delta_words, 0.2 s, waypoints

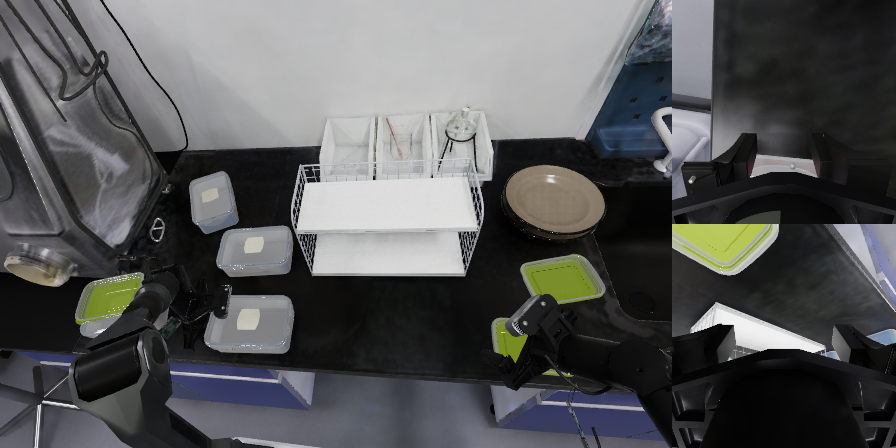R 219 651 218, -43 77 48, -77 -3 -63, 86. L -420 781 327, -6 100 -1, -4 1 100, 50. Camera 813, -10 79 61, 99 13 0

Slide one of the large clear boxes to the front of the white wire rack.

R right 0 tipaway 0 L right 38 down 3 away 1 cw 1 close 1
